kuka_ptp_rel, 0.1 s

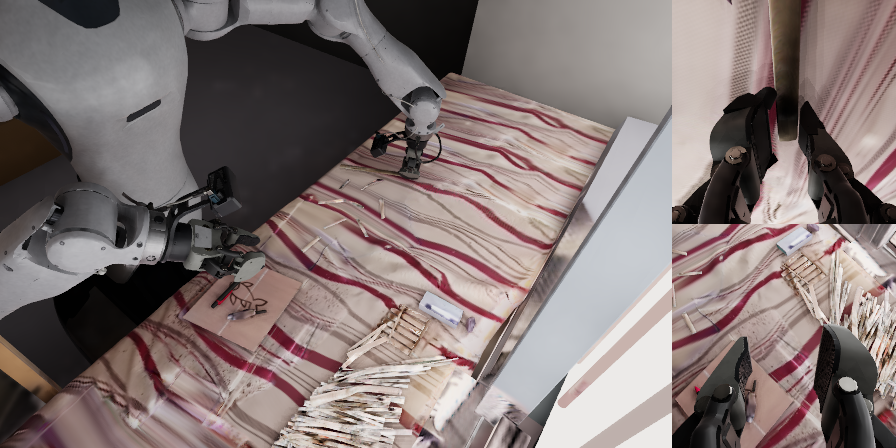R joints -65 -58 67 -128 -40 -7 66, 404 -37 315, 49 71 -51, 81 -59 -3, 45. L joints 10 -31 35 -47 145 -2 50, 340 600 20, -7 1 -100, -43 90 4, 15. Camera 773 -302 859, -42 53 -74, 78 62 0

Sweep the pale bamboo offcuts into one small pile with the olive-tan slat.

R: GRIP(46.0)
L: PTP_REL {A1 0.30, A2 -0.27, A3 -0.03, A4 0.41, A5 -0.20, A6 0.18, A7 -0.04}
L: GRIP(0.0)
